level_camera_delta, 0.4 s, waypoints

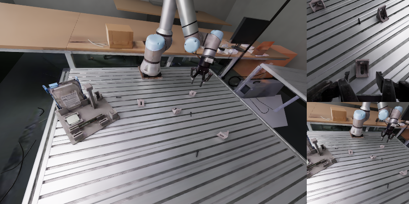R 371 439 620, -14 87 -48, -96 0 28, 54. Camera 508, 13 73 68, 98 -17 0

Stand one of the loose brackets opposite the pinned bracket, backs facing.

R491550474500499500500
